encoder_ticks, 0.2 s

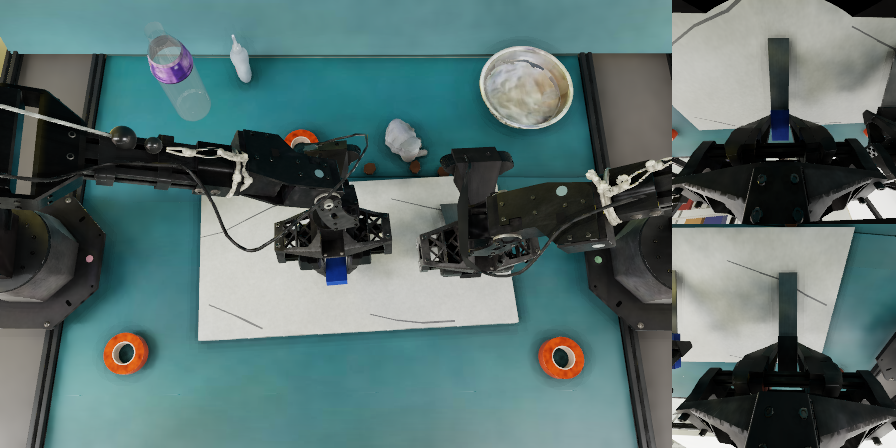R joints 1 0 39 1 52 85, -7 -176 63, 0 -2 -100, 8 -100 2, 25. L joints 5 24 4 -14 60 -82, -11 10 68, -21 -7 -98, 7 -100 5, 27. Camera -172 3 792, 29 1 -96, 0 -100 -1
2065,2052,2495,2062,2635,3014,25,2105,2326,2088,1883,2728,1118,27

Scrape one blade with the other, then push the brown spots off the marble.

1978,2054,2496,2059,2635,2932,0,2158,2331,2088,1888,2744,1166,0
